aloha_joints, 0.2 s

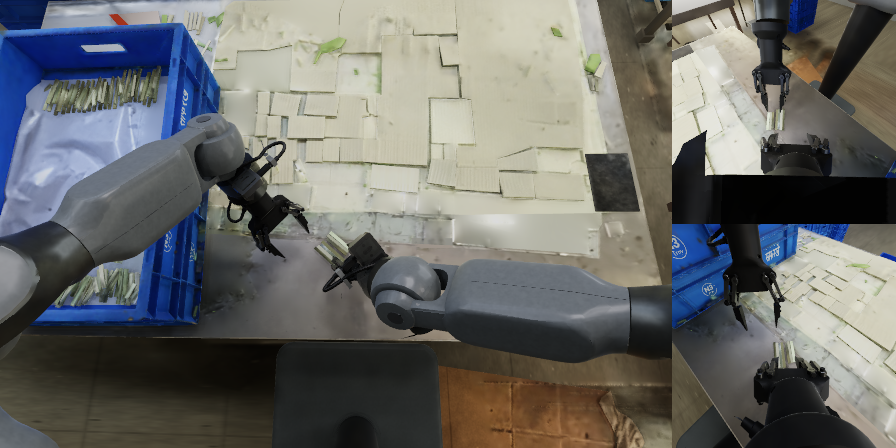R joints 28 59 -88 106 115 -23 35, 477 33 35, 36 34 -87, 69 -73 0, 40. L joints -35 -63 101 -63 -42 -26 67, 492 132 57, -33 -37 -87, -74 67 0, 73. Camera 300 2 848, 28 5 -96, 2 -100 -5
[-0.618, -1.101, 1.764, -1.098, -0.732, -0.460, 1.163, 0.81, 0.486, 1.027, -1.540, 1.850, 1.999, -0.405, 0.604, 0.45]

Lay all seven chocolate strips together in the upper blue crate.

[-0.593, -1.129, 1.756, -1.070, -0.741, -0.451, 1.148, 0.84, 0.525, 0.963, -1.548, 1.917, 2.072, -0.368, 0.681, 0.67]
